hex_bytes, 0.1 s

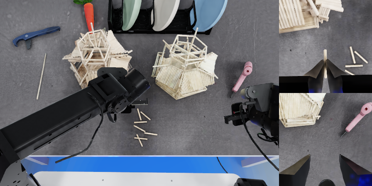R 305 678 250, -12 82 56, 98 0 21, 43. L -54 741 275, -4 95 30, 100 3 3, 3. Camera 848, 2 92 39, 100 -2 0

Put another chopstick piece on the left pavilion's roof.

80080080080080080084F8D57687E082183F78FFFF
